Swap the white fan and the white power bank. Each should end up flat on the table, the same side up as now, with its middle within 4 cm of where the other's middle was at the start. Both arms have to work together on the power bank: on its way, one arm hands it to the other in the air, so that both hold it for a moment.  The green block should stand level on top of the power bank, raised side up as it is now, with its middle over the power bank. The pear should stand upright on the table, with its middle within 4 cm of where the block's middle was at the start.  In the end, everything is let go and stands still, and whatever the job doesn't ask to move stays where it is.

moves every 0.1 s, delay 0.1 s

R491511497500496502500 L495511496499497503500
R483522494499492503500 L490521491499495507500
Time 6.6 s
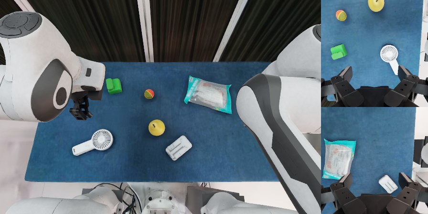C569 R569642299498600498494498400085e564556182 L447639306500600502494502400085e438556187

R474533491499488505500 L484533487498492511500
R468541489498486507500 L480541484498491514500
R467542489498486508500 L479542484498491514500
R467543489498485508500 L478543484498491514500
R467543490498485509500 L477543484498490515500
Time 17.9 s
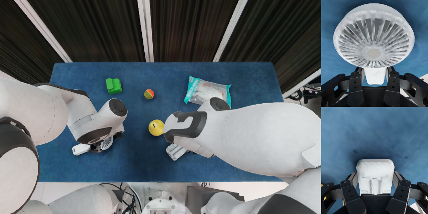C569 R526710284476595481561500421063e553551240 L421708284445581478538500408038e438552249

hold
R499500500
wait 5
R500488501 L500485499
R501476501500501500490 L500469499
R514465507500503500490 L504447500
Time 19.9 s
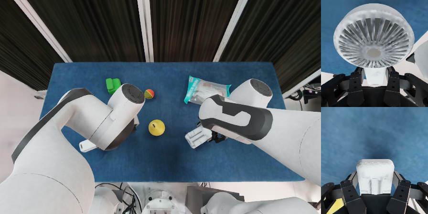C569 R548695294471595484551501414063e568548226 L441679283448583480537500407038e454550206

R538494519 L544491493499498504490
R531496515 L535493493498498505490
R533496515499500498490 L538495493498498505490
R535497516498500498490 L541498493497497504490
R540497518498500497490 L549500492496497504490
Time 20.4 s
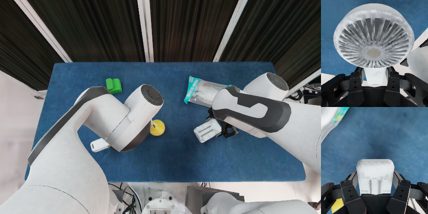C569 R557692299470594486548503412063e570548225 L454676283448583482536502407038e454551205

R534499515498499497490 L539500493496497504490
R537501516498499497490 L542501492496497504490
R538502517497499497490 L544501491496496503490
R543502519497499496490 L550500491496496504490
R536503515497499496490 L539499491496497504490
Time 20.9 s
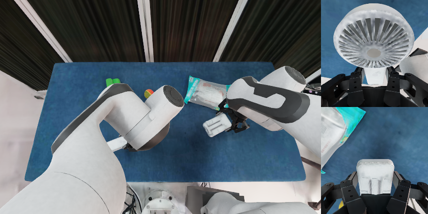C569 R566689304468594488545504411063e571548226 L466676282448583482536503407038e455550210

R538503516496499496490 L542499491496497504490
R540503516496499496490 L544500491496497504490
R544501518496499496490 L549500490496497504490
R537503515497499496490 L539500491496497504490
R539503515497499496490 L540500492496497504490
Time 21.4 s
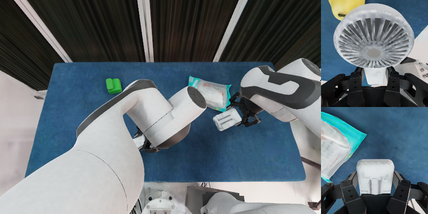C569 R578687310468594489542504409063e572549231 L483676281448583482537502407038e456549220

R540503515496499496490 L542500493496497504490
R544501517496500497490 L547500493497498505490
R537503514496499497490 L537499495498499505490
R539503515496499496490 L537504496498499506490
R539503516496499497490 L537509498499499507490
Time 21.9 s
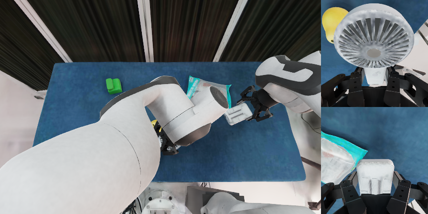C569 R589684315468594490539504408063e573550236 L498676278450584479538500408038e457549231

R543502518496500497490 L542512499499499507490
R535503515497500497490 L533511499498500506490
R526506511497499497490 L531519499498500506490
R515507506497498497490 L527527501499499506490
R509508504497498498490 L528534501500499506490
